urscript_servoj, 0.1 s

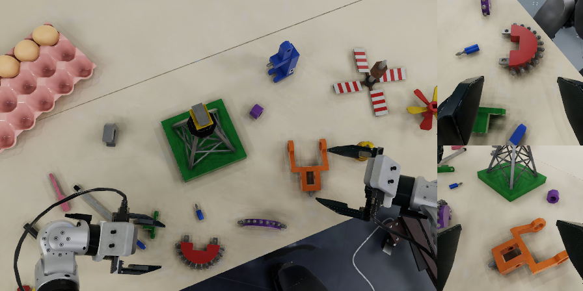R joints 9 -42 -18 -14 30 8 58, 234 -173 90, 57 76 -31, 81 -58 4, 82. L joints -53 51 -61 47 -47 -42 -92, 225 135 39, -34 -80 -49, -92 39 -1, 64. Camera 141 53 829, 26 -9 -96, -33 -94 0
servoj([0.1595, -0.7251, -0.3075, -0.2518, 0.5157, 0.1471, 1.0206]) # right
rq_move(0) # right
servoj([-0.9200, 0.8987, -1.0717, 0.8277, -0.8267, -0.7265, -1.6021]) # left
rq_move(55) # left

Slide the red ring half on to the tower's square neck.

servoj([-0.9273, 0.8765, -1.1173, 0.8563, -0.8355, -0.7522, -1.5801]) # left
rq_move(57) # left
